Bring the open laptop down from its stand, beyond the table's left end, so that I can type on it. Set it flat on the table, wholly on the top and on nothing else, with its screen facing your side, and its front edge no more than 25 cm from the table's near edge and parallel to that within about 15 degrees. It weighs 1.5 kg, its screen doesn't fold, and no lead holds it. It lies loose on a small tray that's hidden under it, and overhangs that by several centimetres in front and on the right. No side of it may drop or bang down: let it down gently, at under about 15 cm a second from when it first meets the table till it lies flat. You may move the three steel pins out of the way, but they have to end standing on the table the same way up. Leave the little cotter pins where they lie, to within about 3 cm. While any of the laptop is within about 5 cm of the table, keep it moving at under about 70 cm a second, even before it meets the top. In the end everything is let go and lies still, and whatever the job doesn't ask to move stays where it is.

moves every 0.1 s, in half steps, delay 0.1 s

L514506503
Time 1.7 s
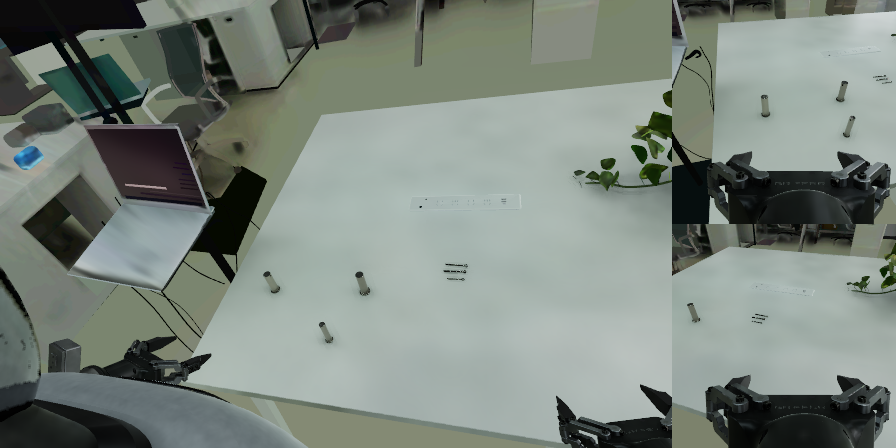C540 R552649320496556583600501505103e510611179 L392653362543559569586497449102e349604223

L526514507500504500500
L561528515498510501489e461510545
L584542523497512503489e450522566
L603550523497514503482
L606552526497514503488
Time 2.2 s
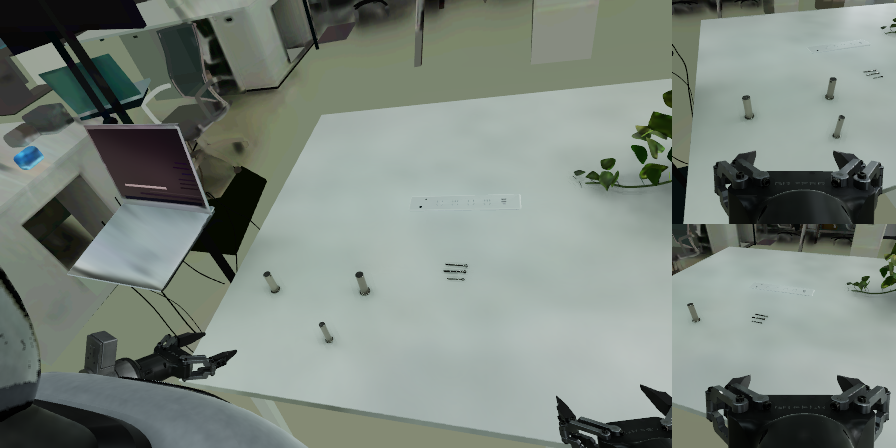C540 R552649320496556583600501505103e510611179 L405660366546560565583499444091e344608232

L608554525497514503484e476552599
L607554527497514503489e479548607
L601554523497514503485
L597550523497514503490
L568538517498510501491
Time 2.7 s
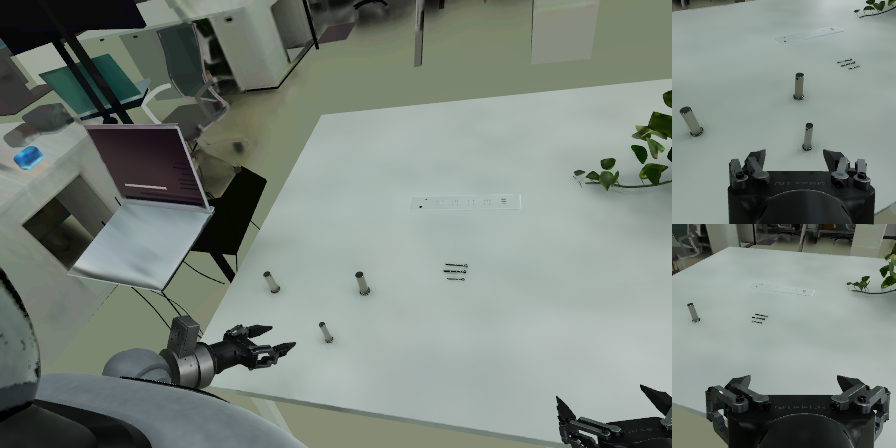C540 R552649320496556583600501505103e510611179 L431673373551563558575500434069e341621254

L544524513498506501495e494512556
L517514506e486498535
L505504502
hold
hold
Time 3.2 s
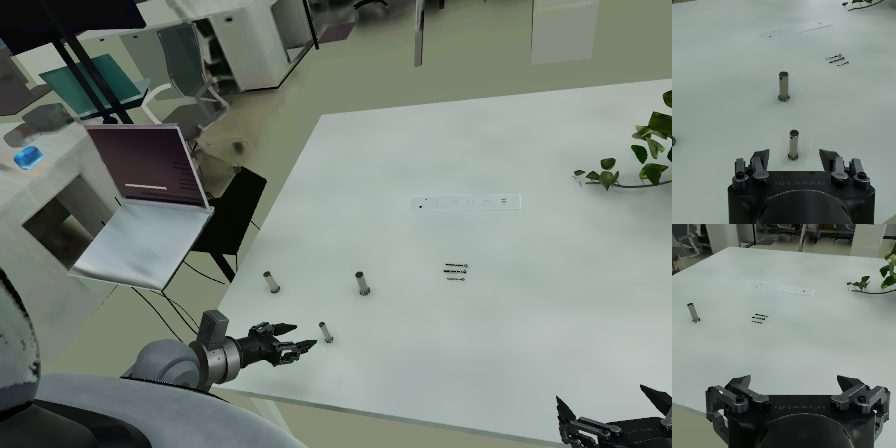C540 R552649320496556583600501505103e510611179 L439677375553564555573499431062e342625265

hold
L508510510
L517520517
L529536532500498500487
L538550539500498500487e516524558
L533544535500500500486e506512560
L518536525501502502493
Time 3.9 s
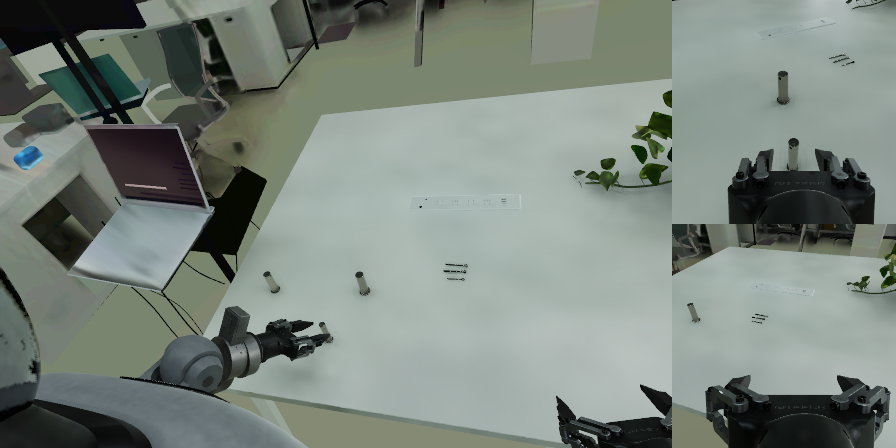C540 R552649320496556583600501505103e510611179 L446684381553564556573499432050e345630272

L509520514500500500460
L503508503498500501460
L502500499500500500465
L502498499500500500484
L502498499499500498487
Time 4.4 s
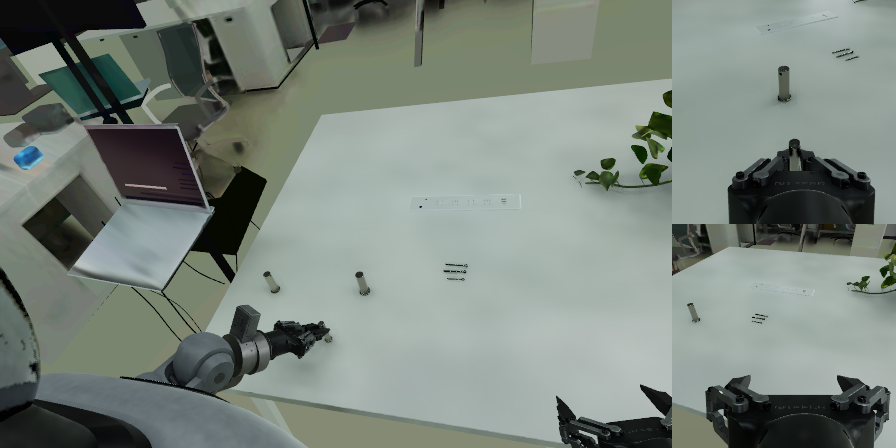C540 R552649320496556583600501505103e510611179 L447688384553564556573500431013e346631277

L502498499499500498487
L502498499500500500487
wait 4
L504482500
L508464499
L558462490
L601474478e517514566
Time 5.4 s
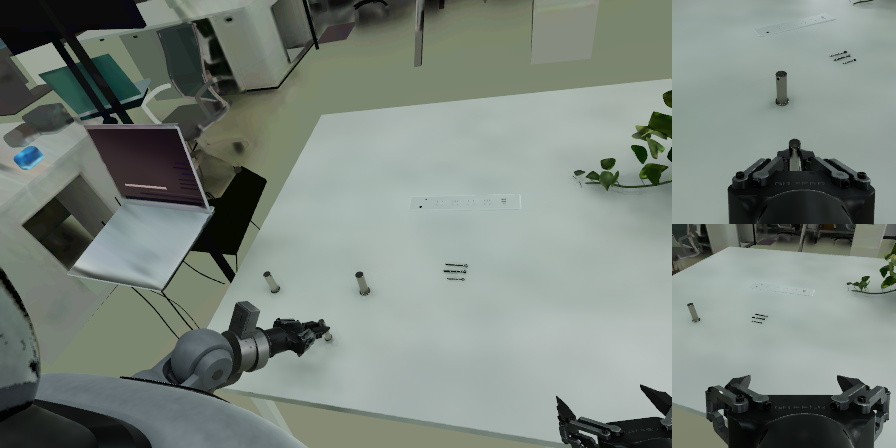C540 R552649320496556583600501505103e510611179 L450683384551565557574501433013e348632280

L636488463
L631496467
L614512469
L589526474
L543536488e521506533
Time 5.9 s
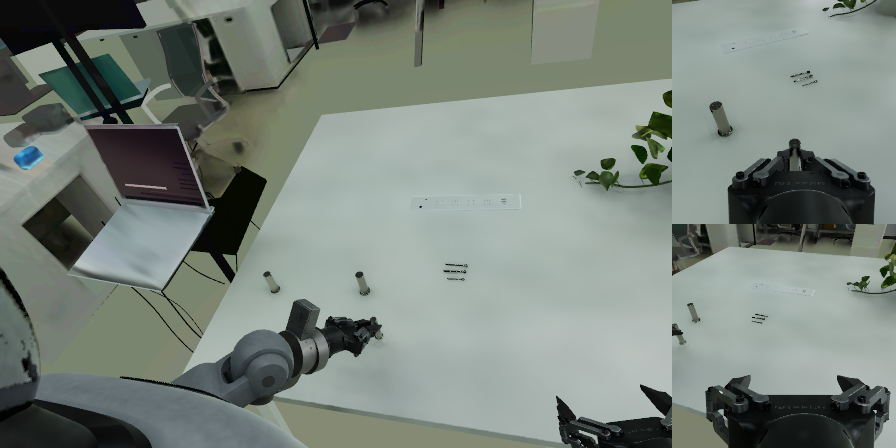C540 R552649320496556583600501505103e510611179 L479682376553564556573500432013e357637293

L513536495e492488540
L492524507501500504532
L498510501500500500532
L498502501500500500527
L497504499500500500510
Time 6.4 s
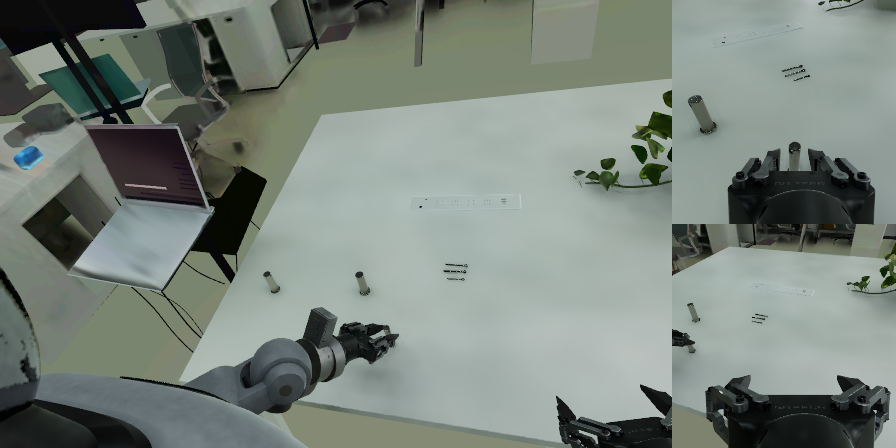C540 R552649320496556583600501505103e510611179 L482687376553564556573500432042e359638298

L497504499
L499504498
hold
hold
hold
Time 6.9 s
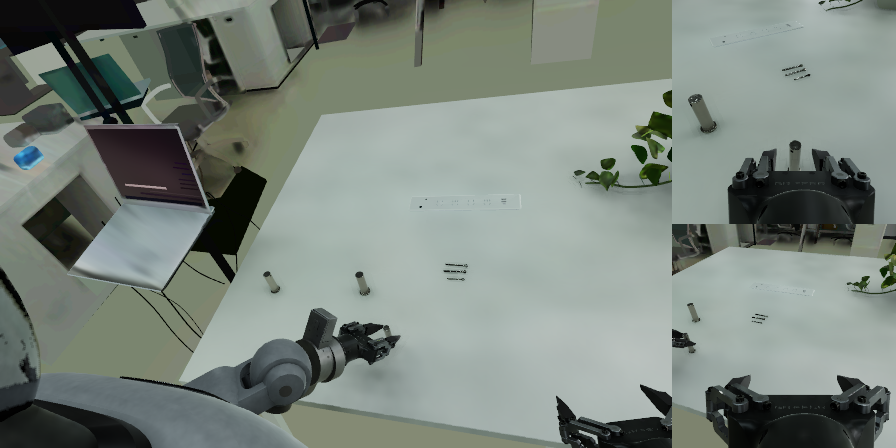C540 R552649320496556583600501505103e510611179 L482687375553564556573500432044e358637298

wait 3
L491490493
L483480483
L462452468e448468505
L447432456e427452506
L449440511502500499506
L457462568501498497506
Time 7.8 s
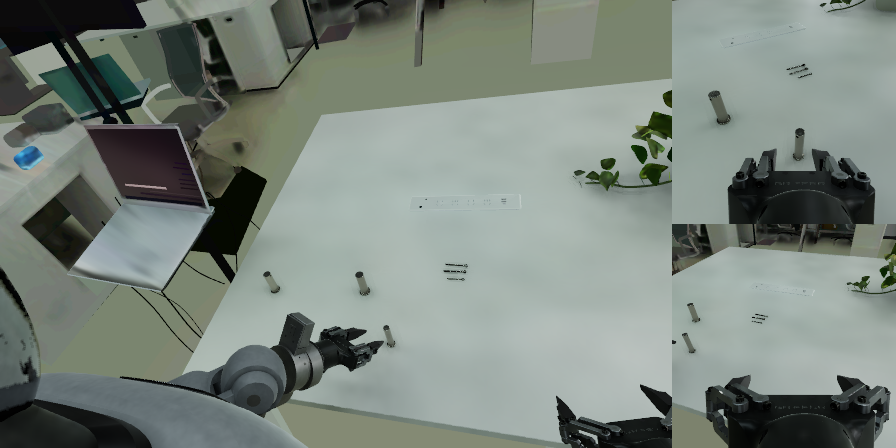C540 R552649320496556583600501505103e510611179 L473680369553565555573499432045e349631299

L455482618504494500509e480462565
L463500621501494502507e489464573
L465504621501496502509
L466506614501496502506
L471506586501496502505
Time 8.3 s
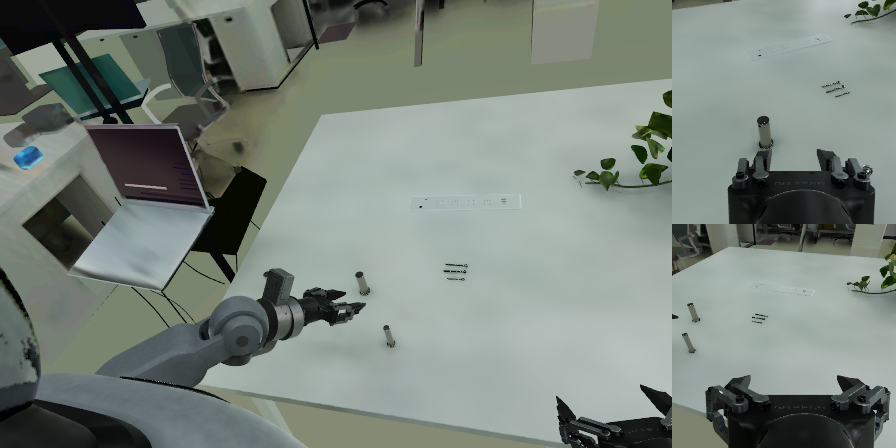C540 R552649320496556583600501505103e510611179 L464677397552564557575499433059e345623312

L482502558e497472542
L490504525e493474531
L492500514
hold
hold
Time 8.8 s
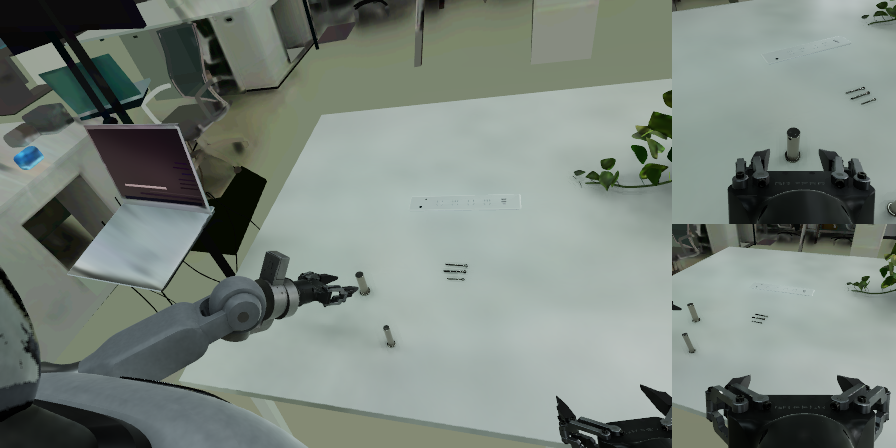C540 R552649320496556583600501505103e510611179 L462677404551564557575499434061e345619318

hold
L508508510
L516518520
L529536532500498500488
L534548543500498500488e541508540
L529544536500500500487e533498541
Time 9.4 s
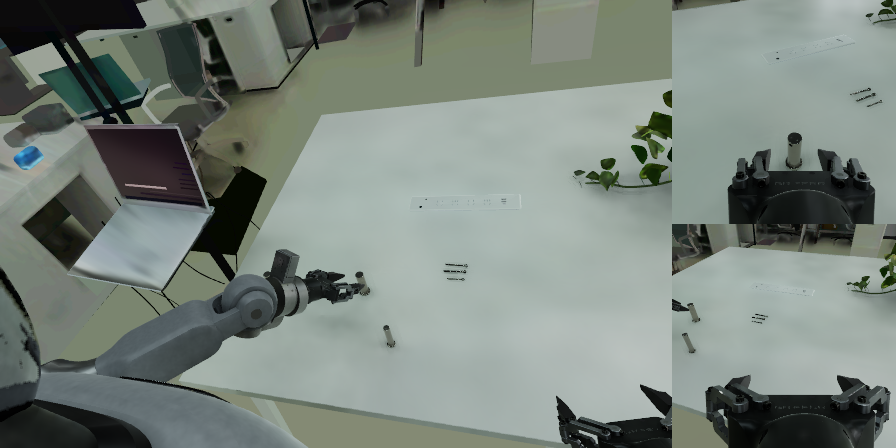C540 R552649320496556583600501505103e510611179 L466682409551564558576499435055e350622320

L516534530501500502493
L509520514500500500460
L503508503500500500460
L501500502500500500464
L500500500500500500481
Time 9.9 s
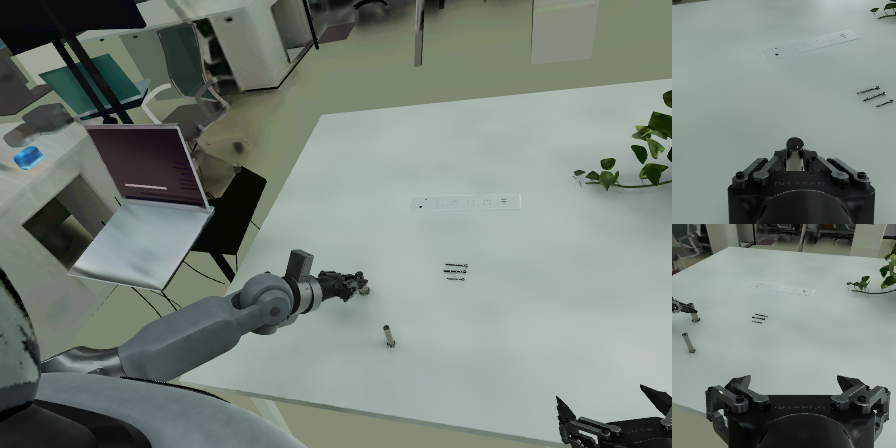C540 R552649320496556583600501505103e510611179 L470688414550564558576500435020e355622325

L500498500500500500481
L500498500500500500481
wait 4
L503484503
L504468505
L530462540
L556468573e560492561
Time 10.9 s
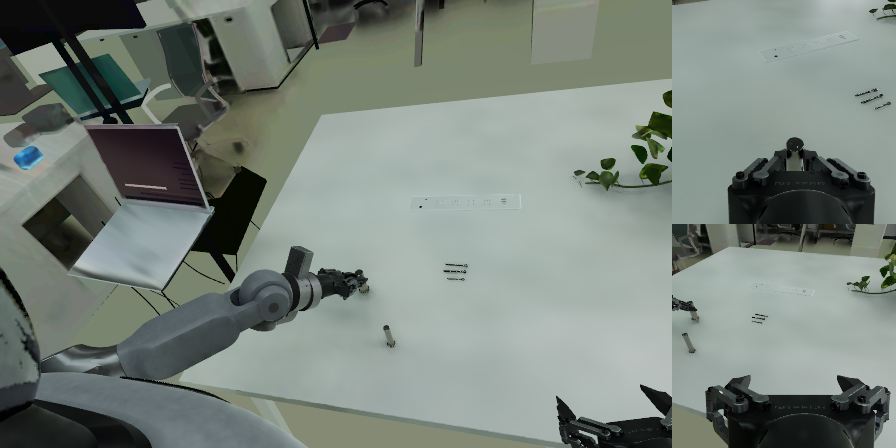C540 R552649320496556583600501505103e510611179 L471685415550564558576500435020e356622327

L558496574e564490561
L540524560
L516540530
L502534512
L498518505500500500526
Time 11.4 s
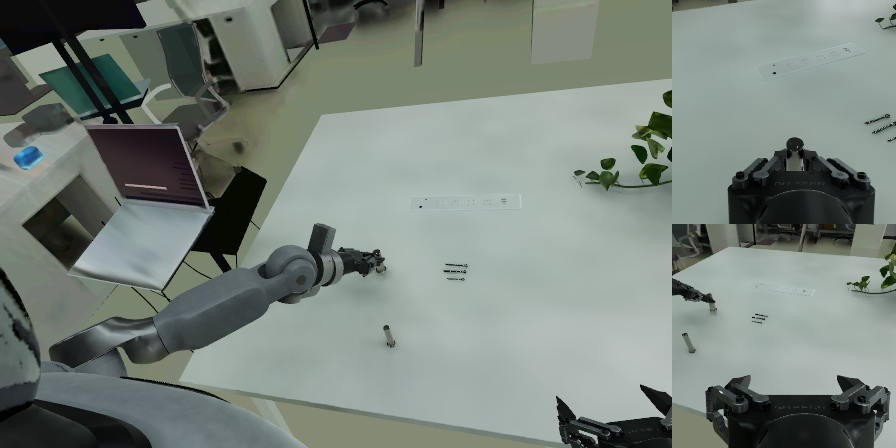C540 R552649320496556583600501505103e510611179 L481686427550564558576500435020e368621336

L502506499500500500526e499492509
L504500499500500500523e499490509
L498502501500500500508
hold
hold
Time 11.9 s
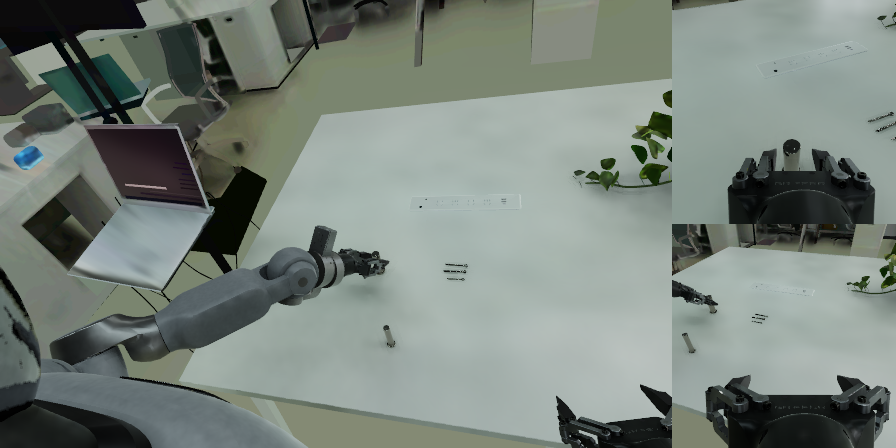C540 R552649320496556583600501505103e510611179 L481687427550564558576500435044e367620337

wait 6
L492488490
L484478480
L463454460
L450434442e422464481
L419442452502494499500e410454472
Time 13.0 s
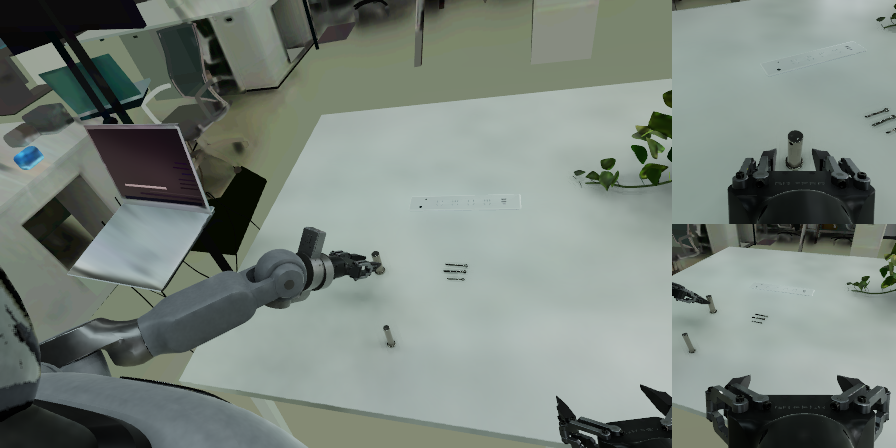C540 R552649320496556583600501505103e510611179 L474682422550564558576499436044e360618334

L405460464502490499500
L387486479500486500506
L383492491500484500506
L379500497500482500508
L379500497500482500505
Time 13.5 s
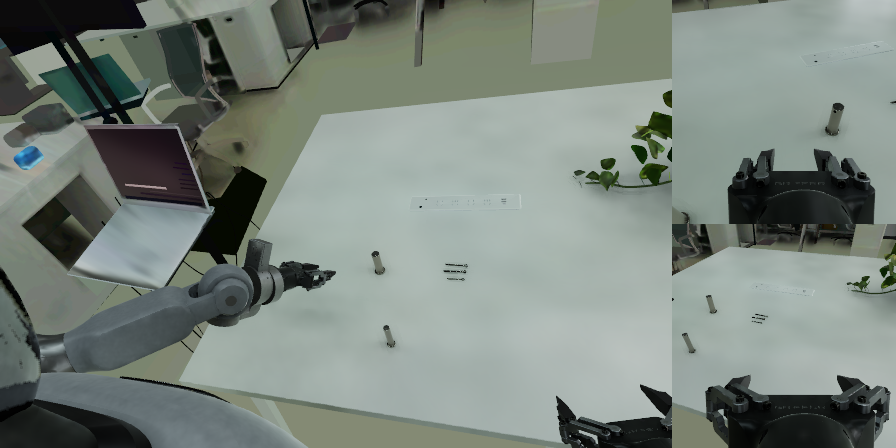C540 R552649320496556583600501505103e510611179 L447677417542564564584499445050e339606325

L379500497500484500507
L377498498501484502505
L383500498501484502506e456448457
L390502497500484500500e462450461
L421502496499488498500
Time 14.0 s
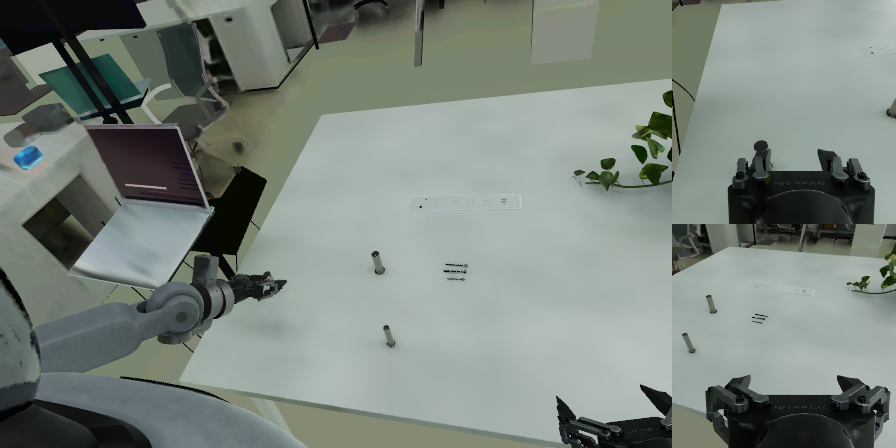C540 R552649320496556583600501505103e510611179 L415677416532564570591500459059e325592315

L446498499500492500500
L480498499
L494498500
hold
hold
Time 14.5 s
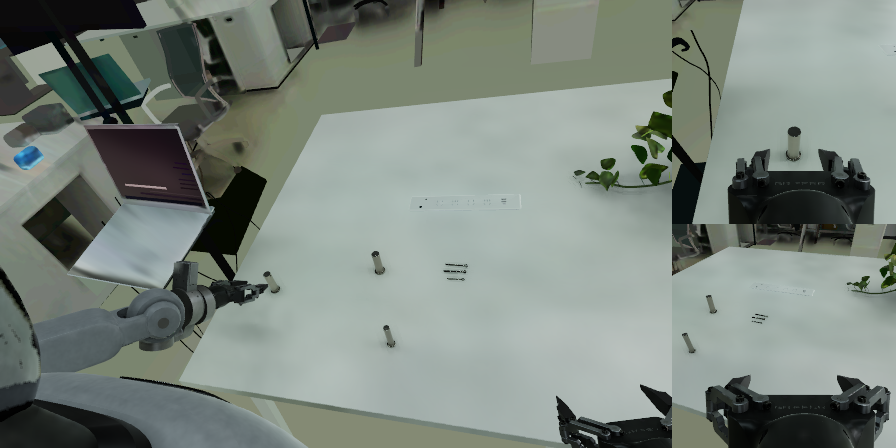C540 R552649320496556583600501505103e510611179 L406677416528564571593500463060e323588312

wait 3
L507510512
L511520524
L513538540501500502489
L516550552501500502489
L513546544500498500487
L503534535500498500493
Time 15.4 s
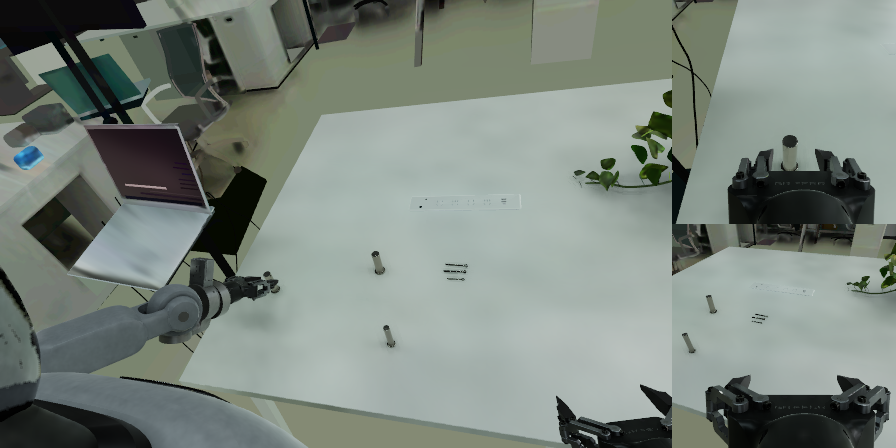C540 R552649320496556583600501505103e510611179 L410684424529564571593499463051e327596315

L496518519499500503460
L496508506499500503460
L498502501500500500464
L498502501500500500481
L498502501500500500481
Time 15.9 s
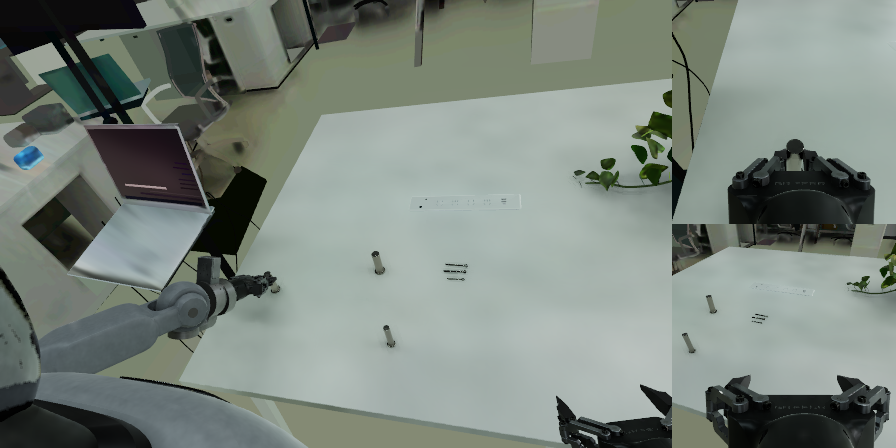C540 R552649320496556583600501505103e510611179 L411687428529564571593499463020e330600316

L498502501501500502481
hold
hold
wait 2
L501482504
L504462509
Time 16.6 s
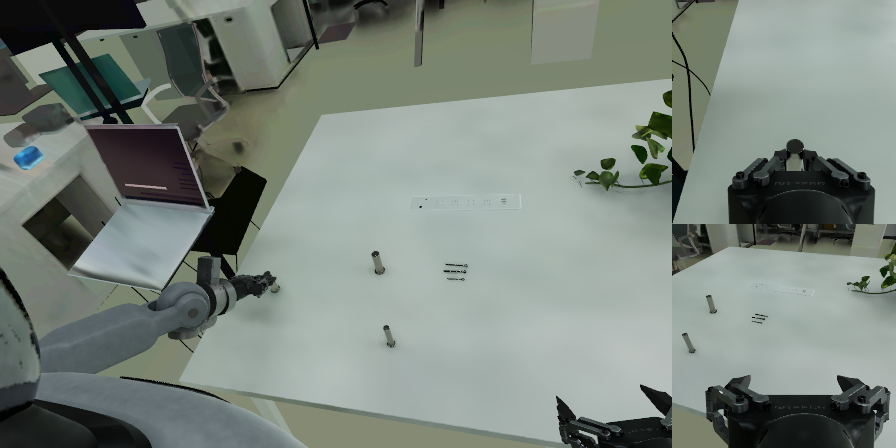C540 R552649320496556583600501505103e510611179 L410687428528564571593500463020e331601317

L519462561
L535468613
L531492621
L517512605
L503530557
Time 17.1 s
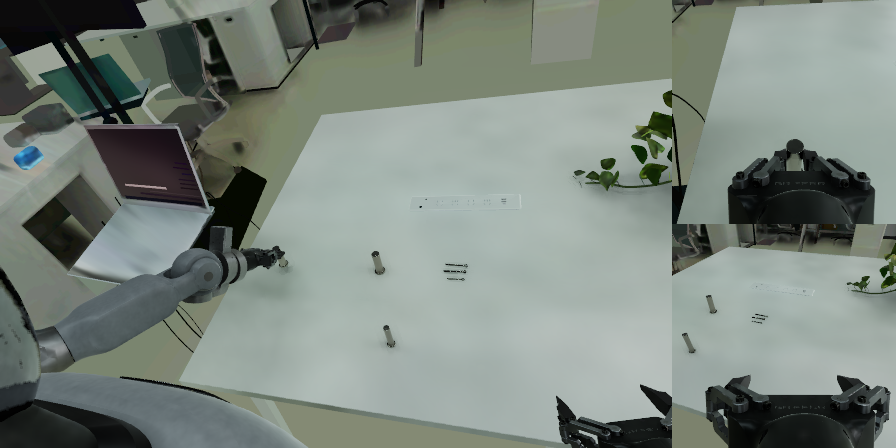C540 R552649320496556583600501505103e510611179 L417683446529564571593500462020e339606325

L498530522e524522506
L493518505500498500526
L501504502499498498526
L500502500499500498522
L501498502500500500507
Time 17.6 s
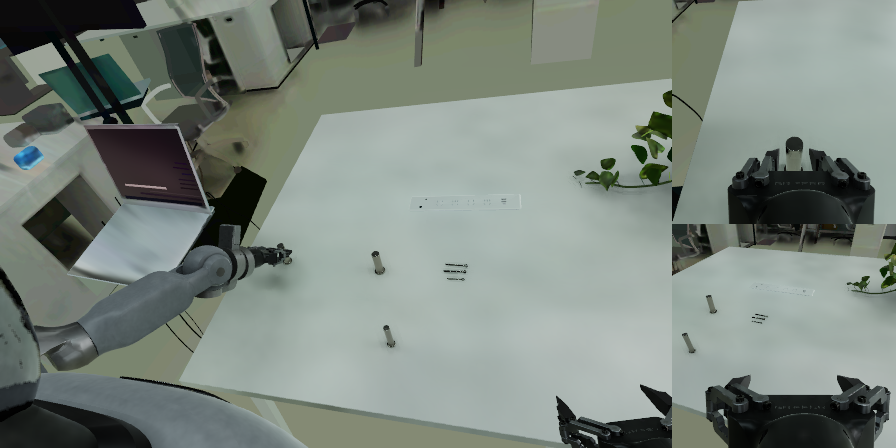C540 R552649320496556583600501505103e510611179 L417688451528564571593500463040e344610328

L501496502
L503496501
L503496501
hold
hold
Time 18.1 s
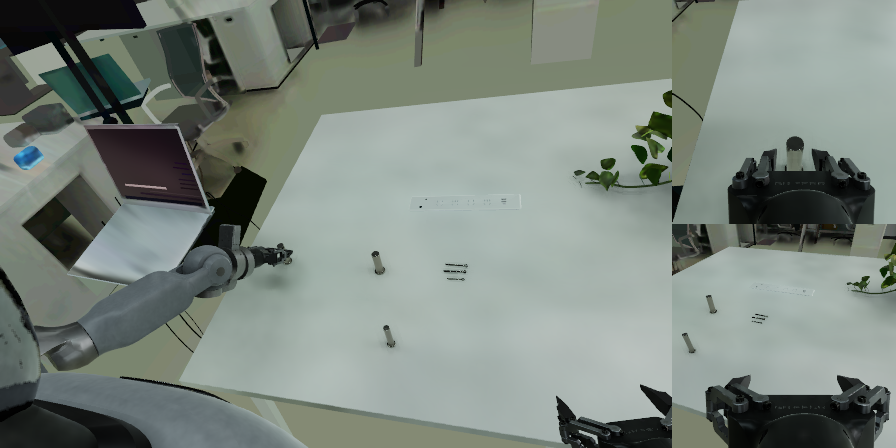C540 R552649320496556583600501505103e510611179 L417688451528564571593500463044e343610327

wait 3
L495488487
L490476474
L476454443501500497500
L469436420500500496500
L455442404504496481500
L450454397506494466500
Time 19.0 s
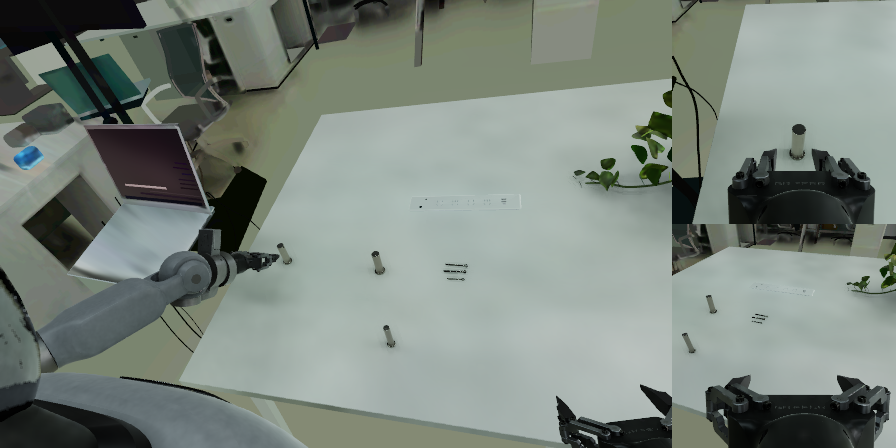C540 R552649320496556583600501505103e510611179 L410678439529562573594496465044e333600320

L432484385504492460500
L430486390507490457500
L425494389507488457500e464388469
L422494391505488457500e481402490
L420496392505490457500
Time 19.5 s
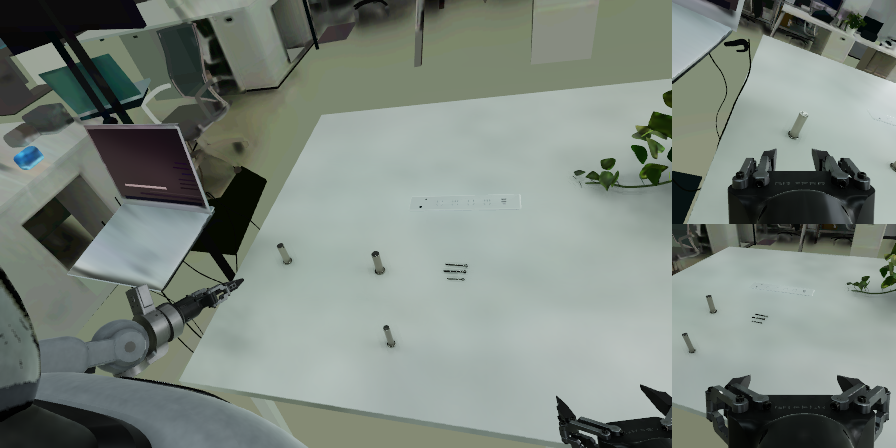C540 R552649320496556583600501505103e510611179 L393671413543542580588461473044e317574306

L419494394507490457500
L405500404504486455500
L398498417506486455500
L389496451508486454500
L382500472506486455500
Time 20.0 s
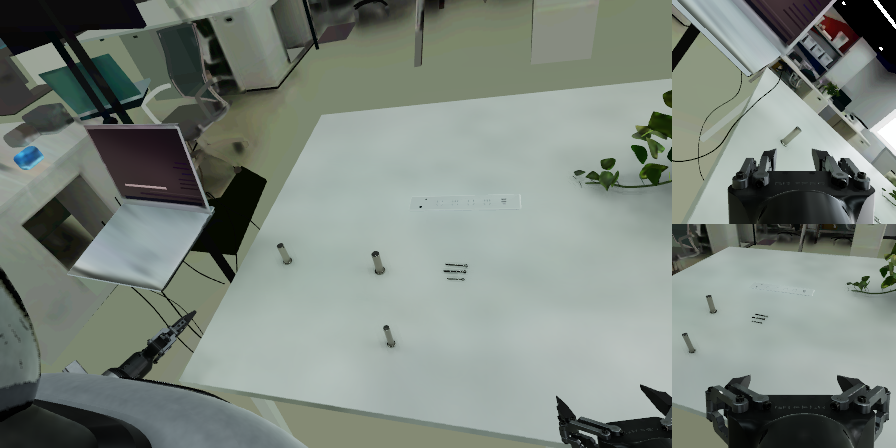C540 R552649320496556583600501505103e510611179 L372666390547515587565427478044e316568305

L373494510507486457506
L367492534509486456506e500584423
L368490557510486460508e510600419
L362492564507484463505
L369486572507484463506
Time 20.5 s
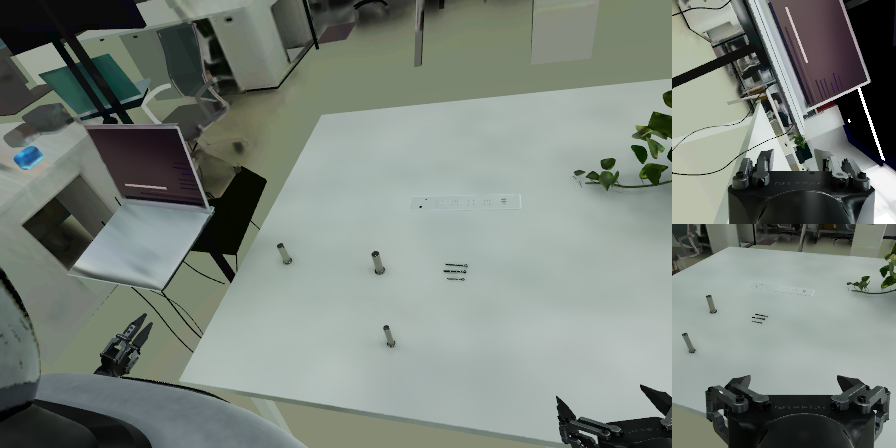C540 R552649320496556583600501505103e510611179 L344665395538492592530407480051e317589291

L371486571510484464500e546608487
L377490564508486465505e556610502
L370492563506484466500
L400492547506488476500
L432496528503490486500
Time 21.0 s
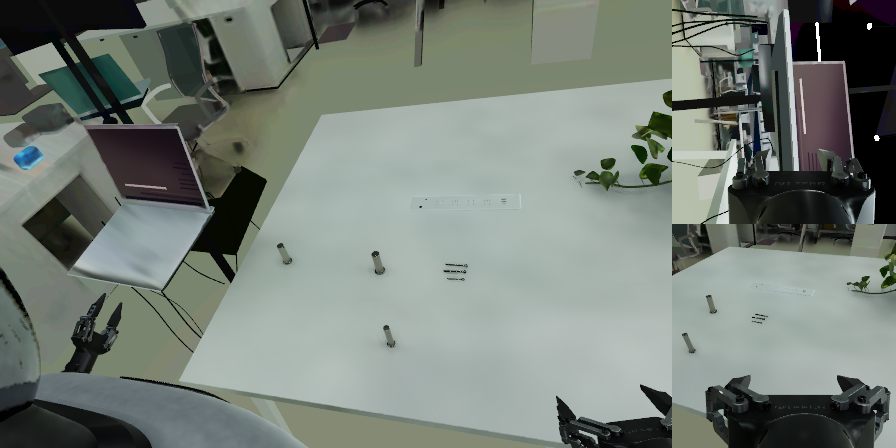C540 R552649320496556583600501505103e510611179 L316661412523475594499403475058e329611291

L465506509498494494500
L485504501
L497502499
hold
hold
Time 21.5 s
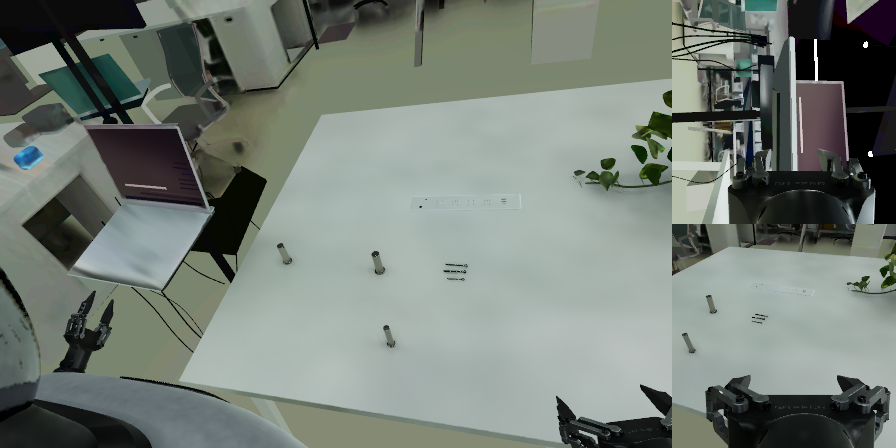C540 R552649320496556583600501505103e510611179 L310661415519474595495403475058e332615296

hold
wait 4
L506496517498504501500
L514490535494508502500
L526480567491516504486
L538474588487522505486
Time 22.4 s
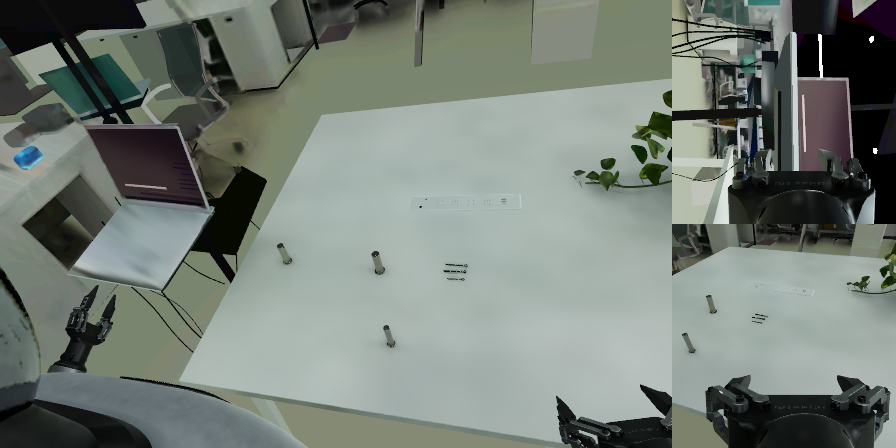C540 R552649320496556583600501505103e510611179 L313660422525479594495402479055e332614300

L528474577490516506485
L514482554493510505493
L509498524496506501460
L503500507498502501460
L499500498500500500470
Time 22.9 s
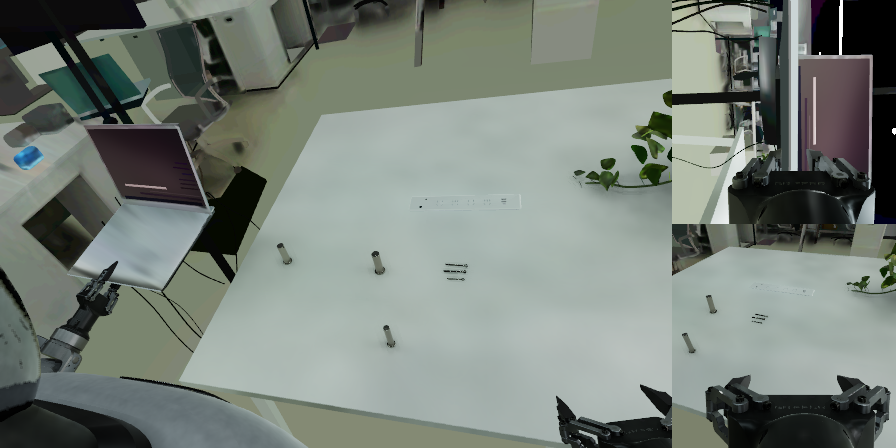C540 R552649320496556583600501505103e510611179 L318658433535487593498401487016e334611310

L496486501504498499485
L496486501504498499485
L496486501504500499485
L498486494503498497490
L501488485503494497490
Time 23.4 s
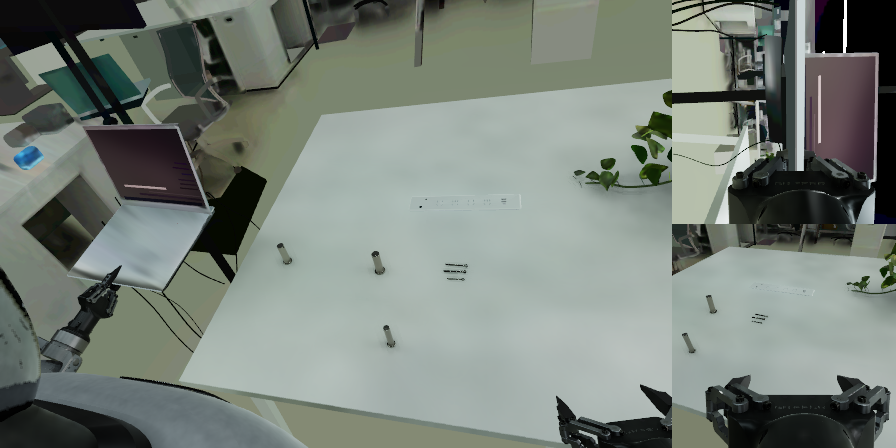C540 R552649320496556583600501505103e510611179 L318658433535487593498401487016e333611308

L505488479504492499490
L507486480504492499490
L509486490501496497525
L506486500501500497525
L504490505502502499521
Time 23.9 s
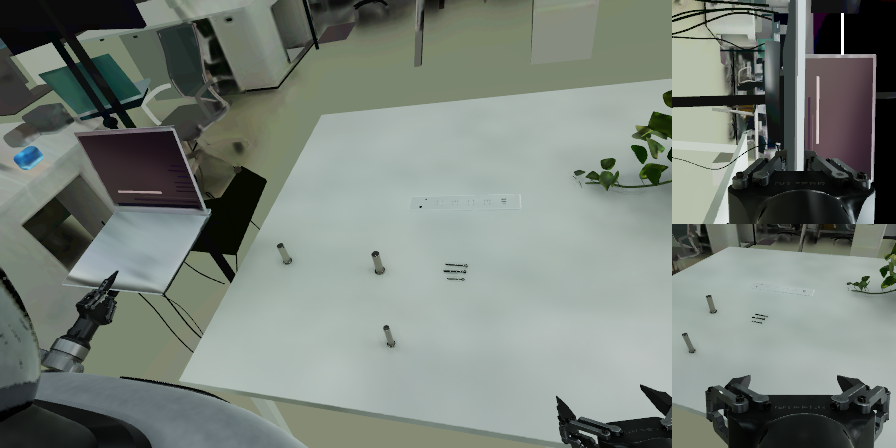C540 R552649320496556583600501505103e510611179 L318657429529486595497401486026e328607300

L505498502500502500507
L504504500
L504506499
L504506499
L504506499
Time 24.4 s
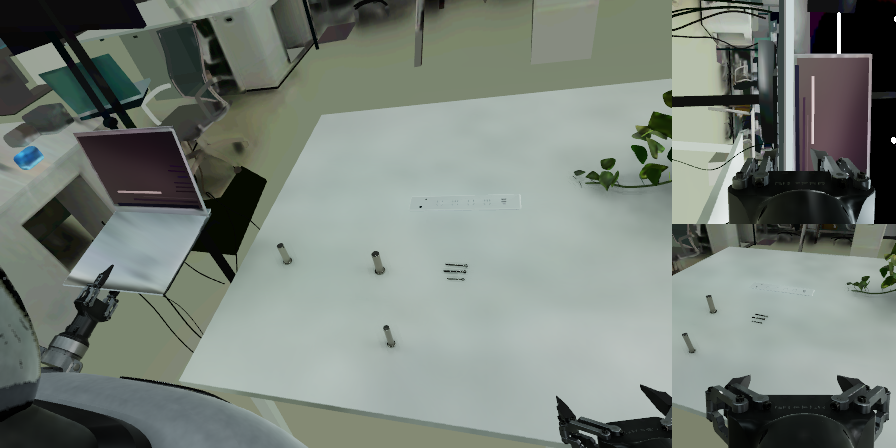C540 R552649320496556583600501505103e510611179 L318656429529485594497401485041e327607300

L502504499
L502504499
L500504500
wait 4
L503504514
L506504528498498501500
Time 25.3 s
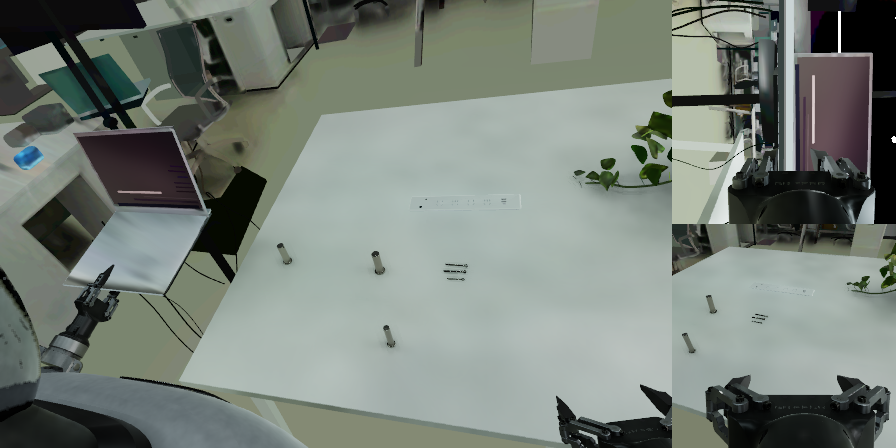C540 R552649320496556583600501505103e510611179 L318656430530485594497401485041e328607301

L507504536
L507502536498496501500
L503502520498496501460
L502500506500498500460
L500498500500500500471
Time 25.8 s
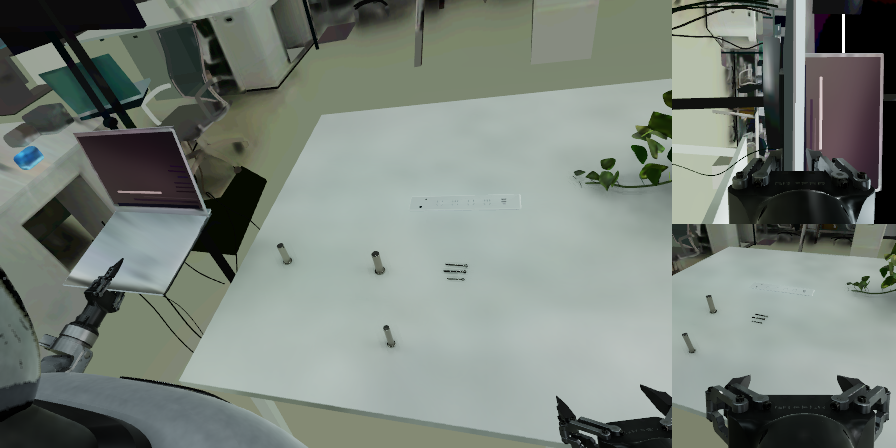C540 R552649320496556583600501505103e510611179 L320657436528487595498401488023e330609304

L498494501502500499484
L498494501502500499484
L498494501502500499484
L499492498504500499490
L499490498506500500490
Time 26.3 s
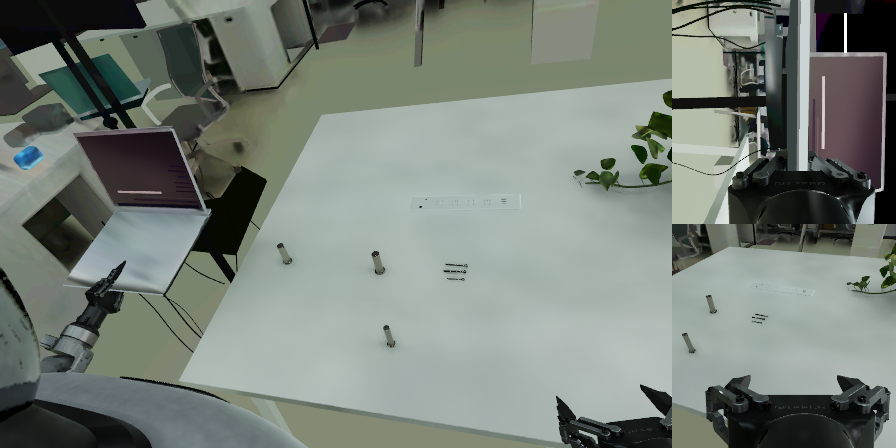C540 R552649320496556583600501505103e510611179 L320658436528488595498401488017e330610304

L499486496512500498490
L496480495517500494490
L494472485521496492490
L492462479521492492490
L494458483517494494490
